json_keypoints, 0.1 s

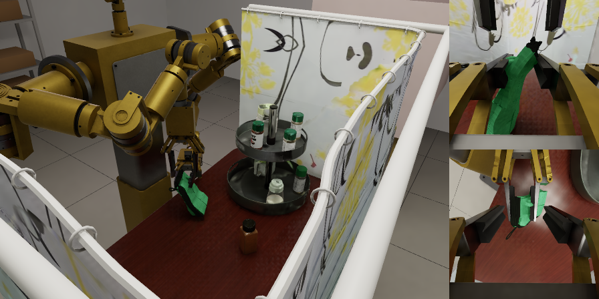R 228 -46 182, 0 1 -100, 81 58 0, 61. L 235 -62 135, 58 -81 11, -81 -58 0, 33. Camera 888 -693 803, -52 68 -52, 79 61 0
{"right": {"points": [228.8, -47.4, 302.4, 195.7, -69.8, 182.3, 261.3, -22.8, 182.5]}, "left": {"points": [165.1, 35.4, 122.2, 213.2, -76.9, 135.2, 256.0, -46.2, 135.2]}}

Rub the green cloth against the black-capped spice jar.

{"right": {"points": [228.5, -47.6, 319.9, 183.1, -79.0, 199.7, 273.2, -14.2, 200.0]}, "left": {"points": [165.1, 35.4, 122.2, 226.4, -67.4, 135.3, 242.7, -55.7, 135.3]}}
